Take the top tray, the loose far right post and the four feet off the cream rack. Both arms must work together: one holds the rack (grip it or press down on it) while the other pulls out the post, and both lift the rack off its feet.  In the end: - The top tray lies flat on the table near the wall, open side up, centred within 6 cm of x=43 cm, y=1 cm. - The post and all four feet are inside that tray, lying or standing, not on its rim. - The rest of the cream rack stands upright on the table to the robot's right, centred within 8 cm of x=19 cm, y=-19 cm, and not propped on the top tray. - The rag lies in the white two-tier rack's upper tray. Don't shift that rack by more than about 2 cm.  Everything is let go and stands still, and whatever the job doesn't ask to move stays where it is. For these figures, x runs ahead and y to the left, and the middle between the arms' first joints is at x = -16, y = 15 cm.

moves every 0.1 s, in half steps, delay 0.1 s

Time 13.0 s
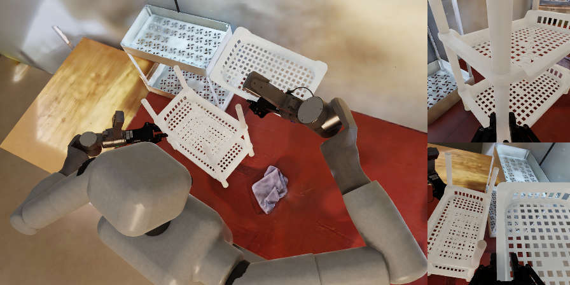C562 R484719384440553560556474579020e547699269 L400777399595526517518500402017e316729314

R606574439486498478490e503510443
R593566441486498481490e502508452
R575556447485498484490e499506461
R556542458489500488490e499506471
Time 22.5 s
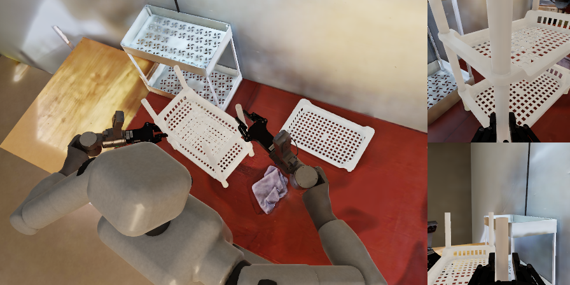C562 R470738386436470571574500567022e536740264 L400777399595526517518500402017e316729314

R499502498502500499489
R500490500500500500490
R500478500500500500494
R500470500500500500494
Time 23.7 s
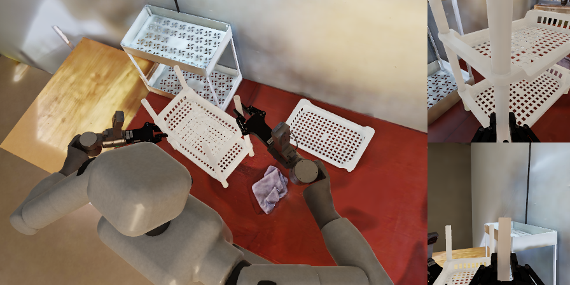C562 R470726386436470571574501567018e539735264 L400777399595526517518500402017e316729314

R502468499
R502468499
R500468500
R500468500
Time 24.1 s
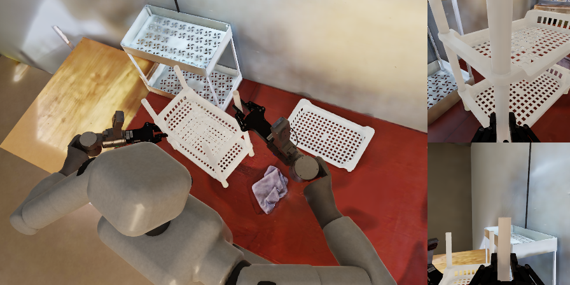C562 R470720386436470571574501567018e540734263 L400777399595526517518500402017e316729314

R502476499
R502490499
hold
hold
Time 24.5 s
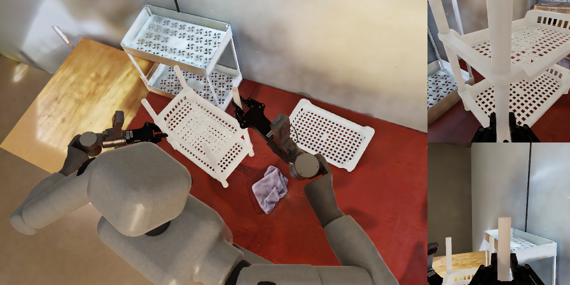C562 R470717386436470571574500567018e540732263 L400777399595526517518500402017e316729314

hold
R500506503499500496500e501500502
R501520512496500488500e499500506
R504542522493498478500e498502511
R511564534489498468500e497504520
R525586544484500462500e495504524
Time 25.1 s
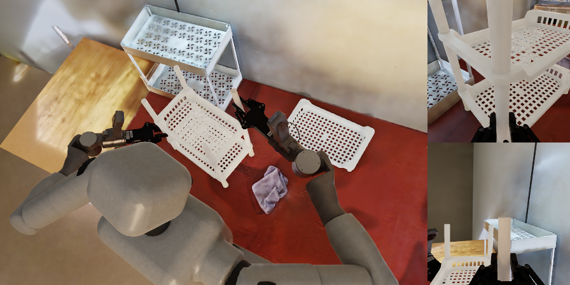C562 R470724388432481571573494568018e540732265 L400777399595526517518500402017e316729314

R542602551481504457500e496504528
R563618555473506453500e494504532
R586626553465510453500e492504536
R613628548461516454500e490504537
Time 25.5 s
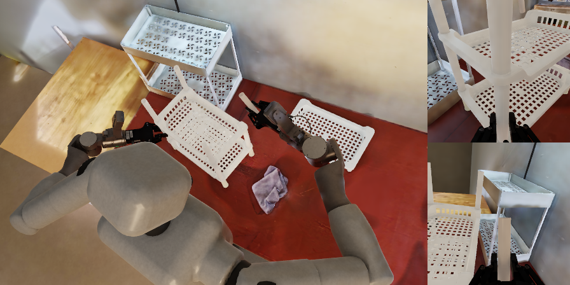C562 R480748398433517573570483569018e539733271 L400777399595526517518500402017e316729314

R633628538455520456500e489504538
R646620526453526463500e488502541
R653606509450530470500e487502540
R653596489449534475500e486502538
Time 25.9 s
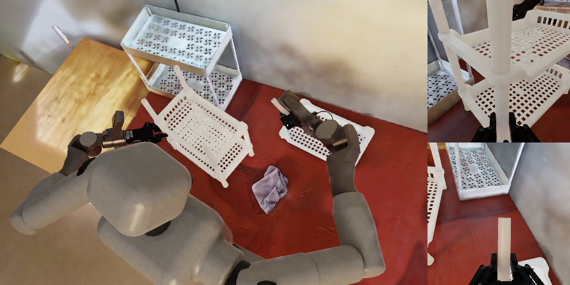C562 R508775404456560567575483564018e537734278 L400777399595526517518500402017e316729314

R644580476451538481500e487500537
R626570462453540487500e488498534
R608554455457540492500e487498532
R589544452462536496500e487498530
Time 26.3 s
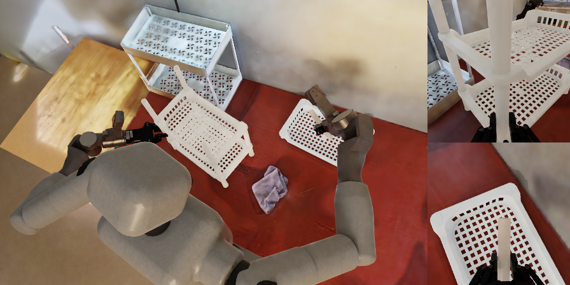C562 R537793396483586548589493545018e534734285 L400777399595526517518500402017e316729314

R568532457469532498500e489498526
R550524463477528499500e490498520
R533514473483522500500e492500513
R517510483490512500500e494498509
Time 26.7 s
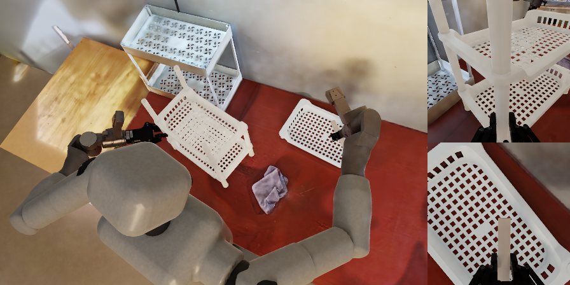C562 R550800387493595531597499525018e532734289 L400777399595526517518500402017e316729314

R505502496e498498504
hold
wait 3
R500506500
R500512500
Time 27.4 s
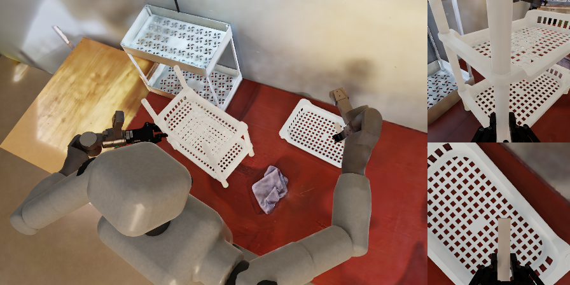C562 R552800386494595529598499522018e532734290 L400777399595526517518500402017e316729314

R500514500
R497514500
R497512500
R497510500
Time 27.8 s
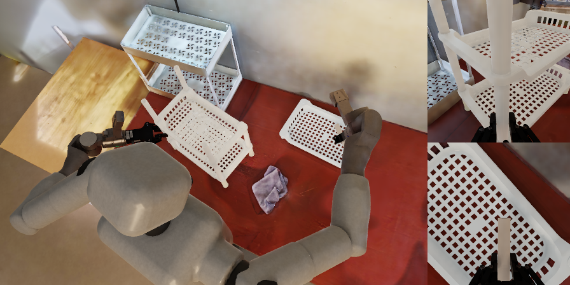C562 R552803386494596529598499522018e531735290 L400777399595526517518500402017e316729314

R498508501
R498508501
R498510501
R497508500
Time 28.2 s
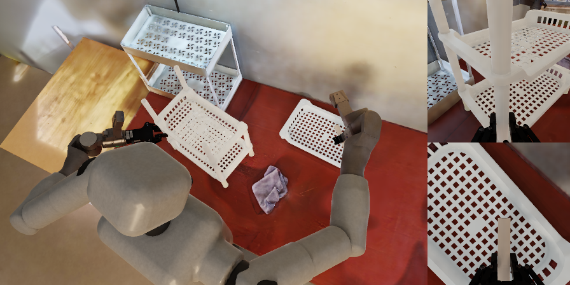C562 R552804386495596529598499522018e531735291 L400777399595526517518500402017e316729314

R497508500
R498508501
R498508501
R497508500
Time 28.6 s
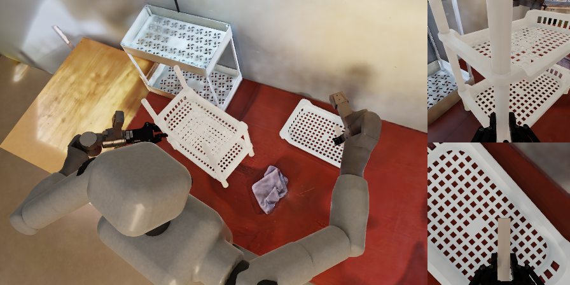C562 R552805386495596529598499522018e531736291 L400777399595526517518500402017e316729314

R496506501
R497506502
R497508502
R498508501
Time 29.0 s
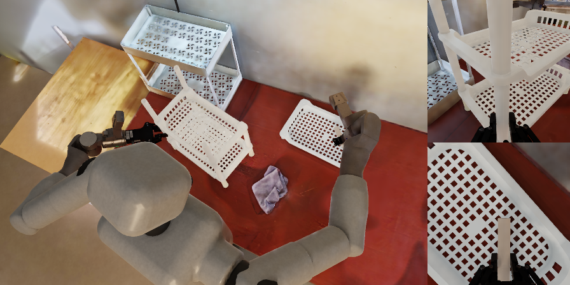C562 R552807386495596529598499522018e530736291 L400777399595526517518500402017e316729314

R497506500
hold
hold
hold
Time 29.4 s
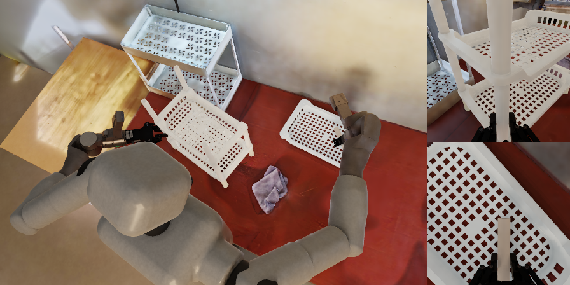C562 R552808386494596529598499522018e530736291 L400777399595526517518500402017e316729314

hold
R498496501501500502540
R498494501500500500540
R500484500500500500538
R500474500500500500519
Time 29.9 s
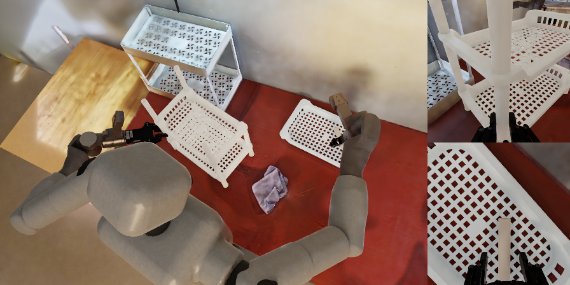C562 R552807386494595529598500522053e530736291 L400777399595526517518500402017e316729314

R504468499500500500507
R503468500
R504470499
R503470500
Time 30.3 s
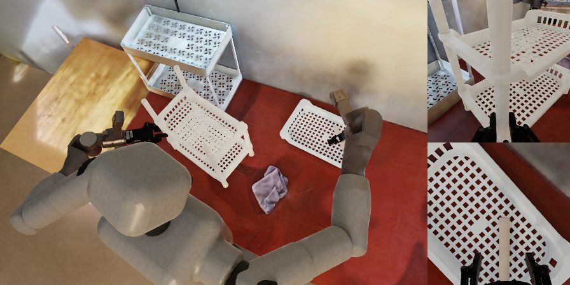C562 R551801386493595529598500522065e532734290 L400777399595526517518500402017e316729314

R504470499
R504476499
R504488499
hold
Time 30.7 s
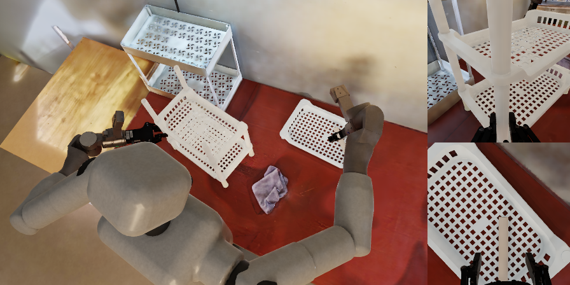C562 R552796386493595529598500522065e533732290 L400777399595526517518500402017e316729314

hold
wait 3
R493504500504498502500e500506493
R467514499513490508500e499526471
R439520495524482515500e494550442
